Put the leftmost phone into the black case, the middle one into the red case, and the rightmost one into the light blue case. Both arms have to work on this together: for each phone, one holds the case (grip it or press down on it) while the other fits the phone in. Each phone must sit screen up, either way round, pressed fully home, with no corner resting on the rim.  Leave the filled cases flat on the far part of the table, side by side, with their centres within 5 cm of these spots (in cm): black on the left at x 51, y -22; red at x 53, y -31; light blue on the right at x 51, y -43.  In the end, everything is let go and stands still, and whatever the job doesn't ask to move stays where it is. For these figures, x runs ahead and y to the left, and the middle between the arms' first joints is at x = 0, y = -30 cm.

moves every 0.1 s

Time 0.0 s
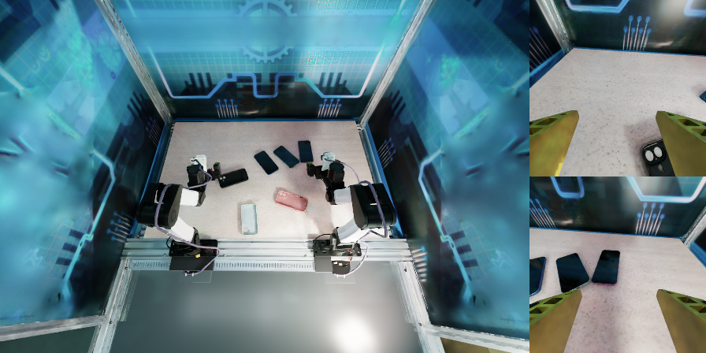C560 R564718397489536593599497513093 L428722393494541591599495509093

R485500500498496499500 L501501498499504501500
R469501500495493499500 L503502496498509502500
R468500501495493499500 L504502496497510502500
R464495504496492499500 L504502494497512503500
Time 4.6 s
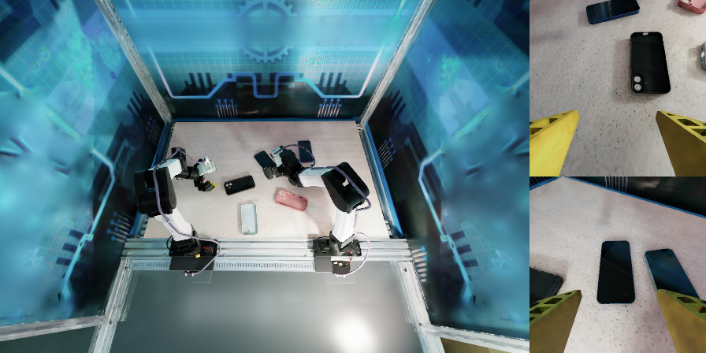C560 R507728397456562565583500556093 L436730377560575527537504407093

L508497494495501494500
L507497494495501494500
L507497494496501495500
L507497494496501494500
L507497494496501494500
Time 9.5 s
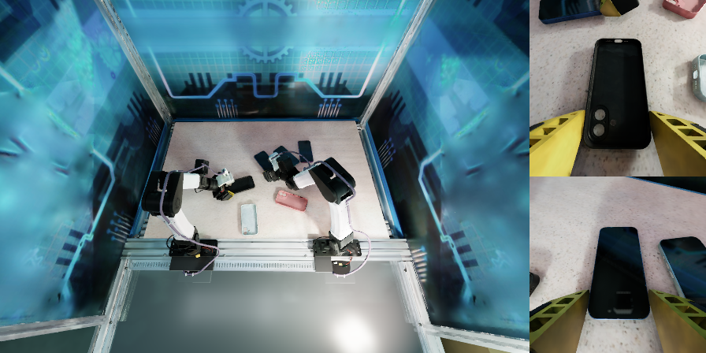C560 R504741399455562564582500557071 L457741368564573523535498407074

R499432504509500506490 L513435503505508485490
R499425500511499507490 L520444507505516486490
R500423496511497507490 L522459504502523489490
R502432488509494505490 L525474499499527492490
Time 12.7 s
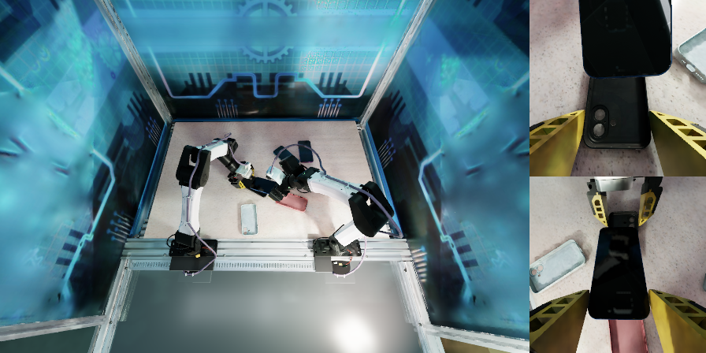C560 R507722359449583522546505589071 L477741376558575470453501412074

R498490507507501503490 L498511494497500503490
R498490507506501503490 L498511494497500503490
R498490507506501503490 L498511494497500503490
R498490507506501503490 L498511494497500503490
R498490507506501503490 L498510494497500503490
R498490507506501503490 L498511494497500503490
R498490507506501503490 L498511494497500503490
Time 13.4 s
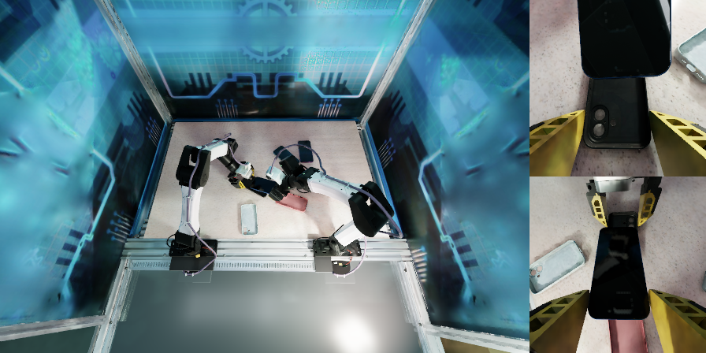C560 R507722359449583523546504589071 L477741376558575470453501412074

R498490507506501503490 L498510494497500503490
R498490506506501503490 L498510494497500503490
R499491504505501502490 L498510494497500503490
R499491503504500502490 L498510494497500503490
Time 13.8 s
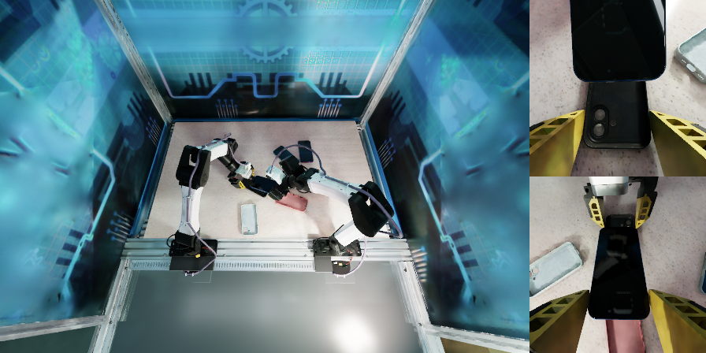C560 R507722360449582525547502588071 L477741376558575470453501412074

R499490502503500502490 L498510494497500503490
R499490502503500502490 L498510494497500503490
R499490501503500502490 L498510494497500503490
R499490501503500502490 L498510494497500503490
R499490501503500502490 L498510494497500503490
R499490501503500502490 L498510494497500503490
R499490501503500502490 L498510494497500503490
R499491501502500502490 L498510494497500503490
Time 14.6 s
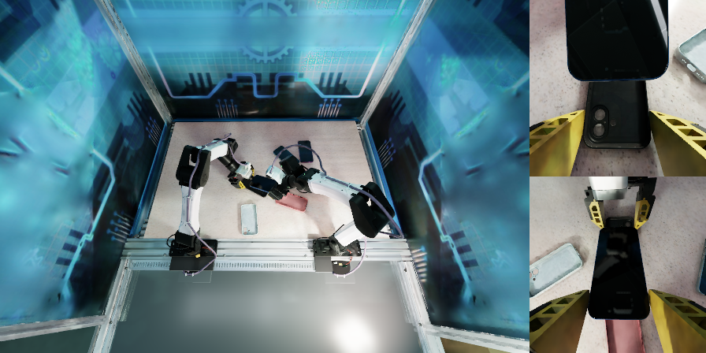C560 R507720360448581526547501588071 L477741376558575470453501412074

R499494501 L498510494497500503490
R499497501 L498510494497500503490
L498510494497500503490
L498510494497500503490
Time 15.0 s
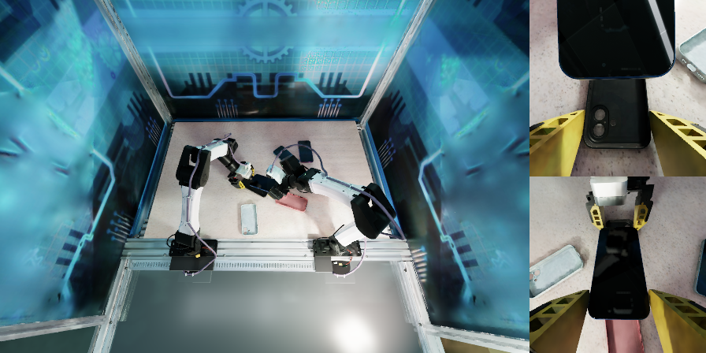C560 R507720360448581527547501588071 L477741376558575470453501412074

R499501501500500501505 L498510494497500503490
R498504502 L498510494497500503490
R497507502501501501500 L498510494497500503490
R496509502 L498510494497500503490
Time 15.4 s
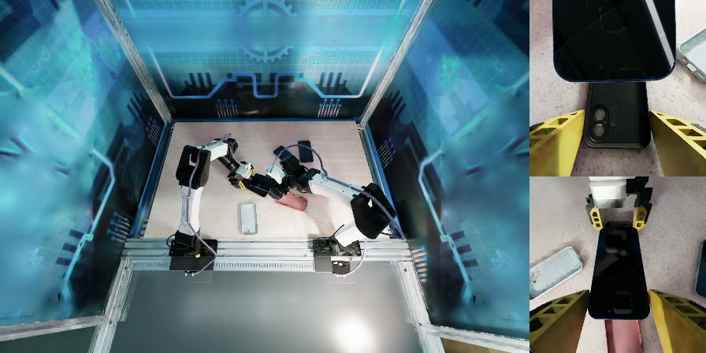C560 R506720361447580528547501588071 L477741376558575470453501412074

R497511502 L498510494497500503490
R496512503500501501500 L498510494497500503490
R496514503 L498510494497500503490
R497516503 L498510494497500503490
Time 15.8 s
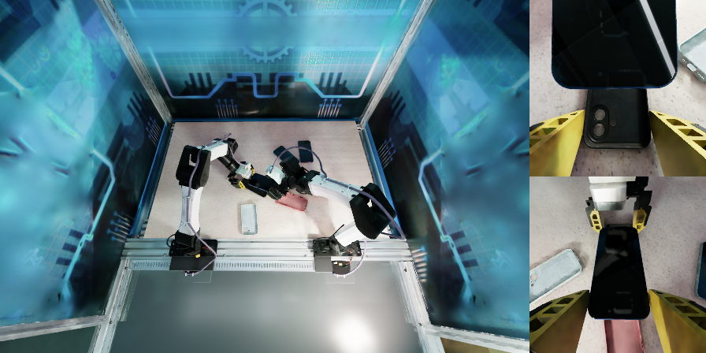C560 R505720361445578530548500588071 L477741376558575470453501412074

R496518503498502499500 L498510494497500503490
R496519503 L498510494497500503490
R497519502 L498510494497500503490
R498519502499501499500 L498510494497500503490
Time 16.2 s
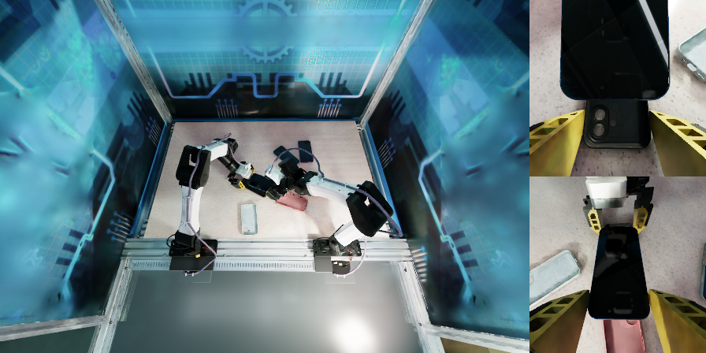C560 R504723362445578530549500587071 L477741376558575470453501412074

R498519503 L498509494497500503490
R497519503 L498509494497500503490
R496519503 L498509494497500503490
R496519503499500500500 L498509494497500503490
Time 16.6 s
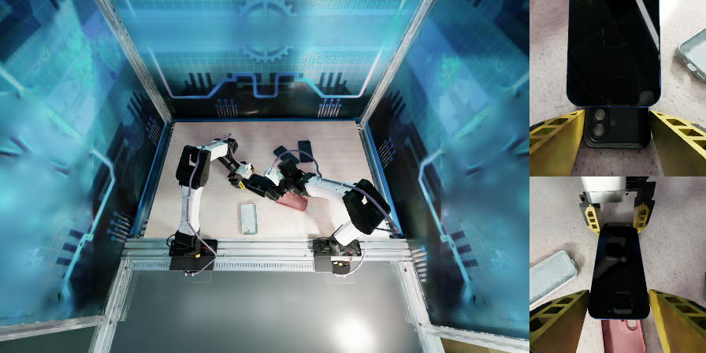C560 R503725362445577531549500587071 L477741376558575470453501412074

R497518502 L498509494497500503490
R496518503 L498509494497500503490
R495517503 L498509494497500503490
R494516504 L498509494497500503490
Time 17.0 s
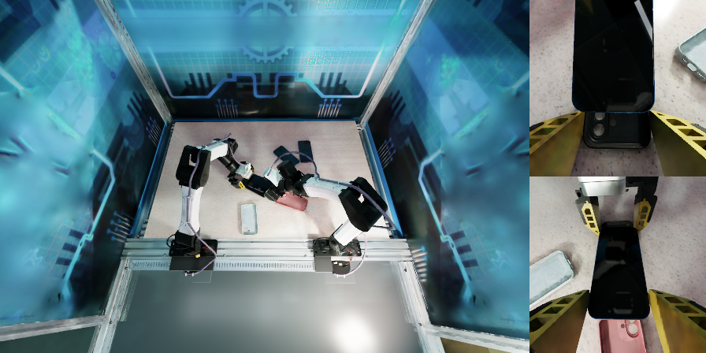C560 R502728363444577531549500587071 L477741376558575470453501412074

R493515504 L498509494497500503490
R492514505 L498509494497500503490
R492512505 L498509494497500503490
R491510507 L498509494497500503490
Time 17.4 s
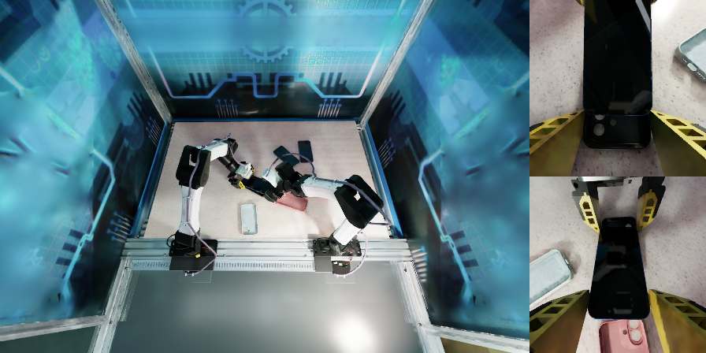C560 R501731363445578530549501587071 L477741376558575470453501412074

R489508509 L498509494497500503490
R489507510 L498509494497500503490
R487505511 L498509494497500503490
R486504511 L498509494497500503490
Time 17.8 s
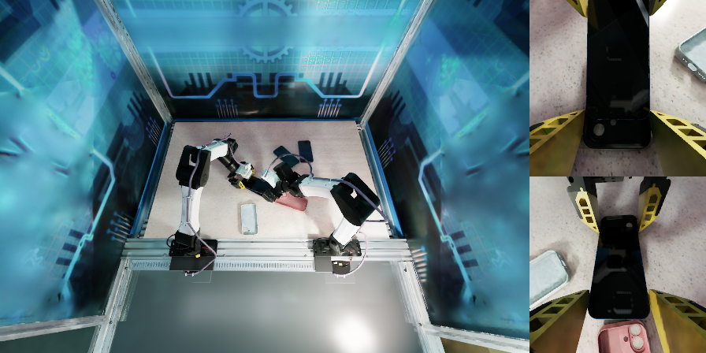C560 R500733363445578530549501587071 L477741376558575470453501412074

R487504511 L498509494497500503490
R487505511 L498508494497500503490
R487506511 L498508494497500503490
R487506511 L498508494497500503490
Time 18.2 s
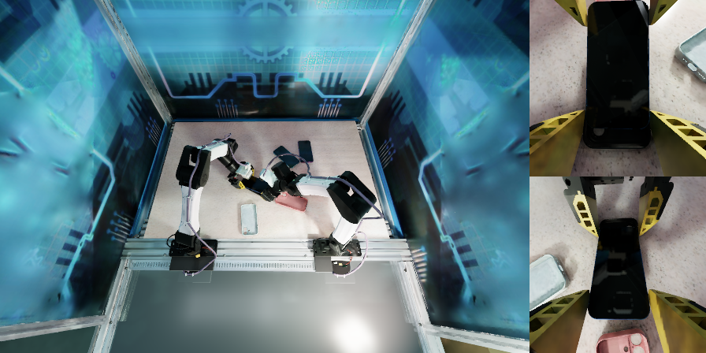C560 R497733365445578530549501587071 L477741376558575470453501412074

R487506511 L498508495497500503490
R487506510 L498508495497500503490
R487507510 L498508495497501503490
R487507510 L498507495498501503490
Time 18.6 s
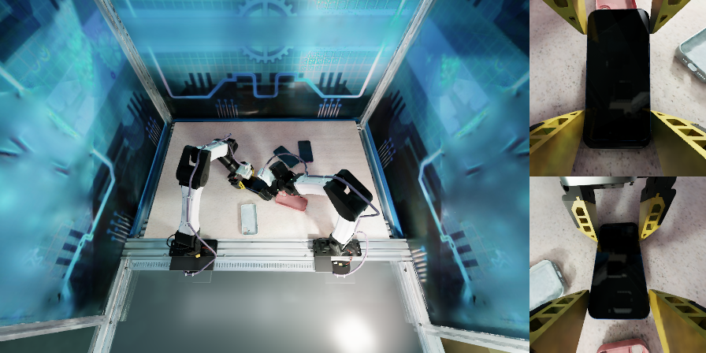C560 R495734366445578530549501587071 L477741376558575470454500411074

R488508510 L498507495498501503490
R488509510 L498507495498501502490
R489509510 L498507495498501502490
R487510511 L499507495498501502490
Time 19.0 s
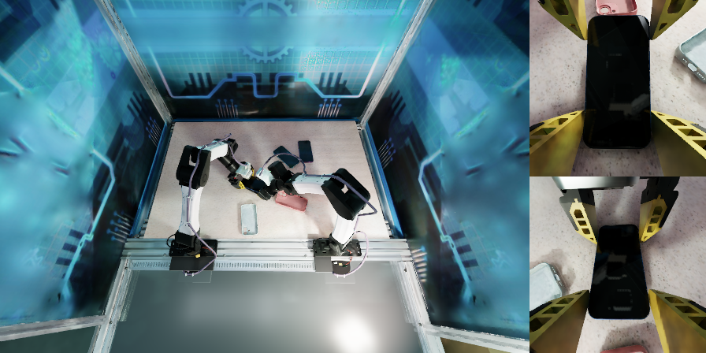C560 R494735367445578530549501587071 L477741376558576470454500411074

R485510512 L499507495498501502490
R483509513 L499507495498501502490
R500500500500500500500 L499507495498502502490
R500500500500500500500 L499507495498502502490
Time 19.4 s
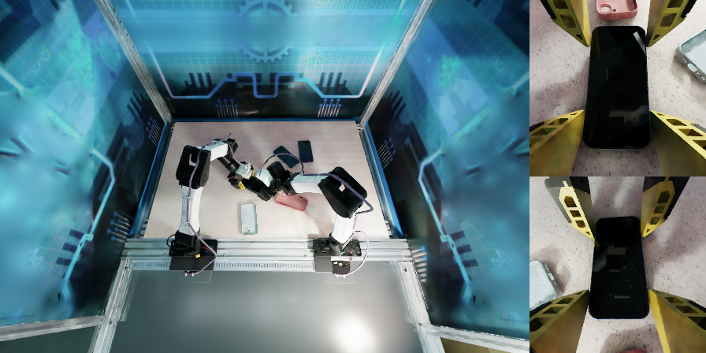C560 R494738367447580528549502587071 L477741376558576470454499411074

L499507495498502502490
L499507495498502502490
R498501501502500502500 L499507495498502502490
R496502502504500505500 L499507495
R495503503505500507500 L499507495498502502490
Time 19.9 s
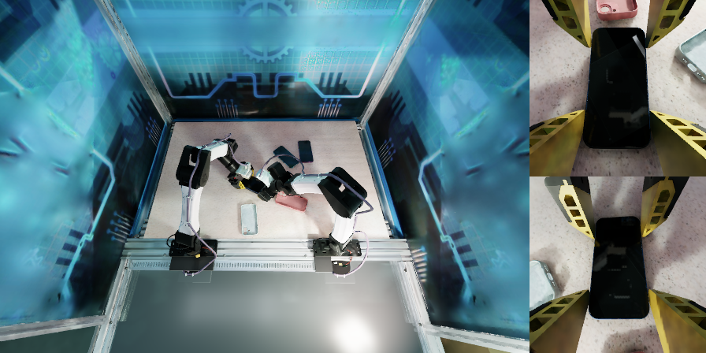C560 R494738367446578530549501587071 L477741376558576470454499411074

R493504504506499508500 L499507495
R493502505505499506500 L499507495
R493501504503499505500 L499507495
R493501504502499504514 L499507495
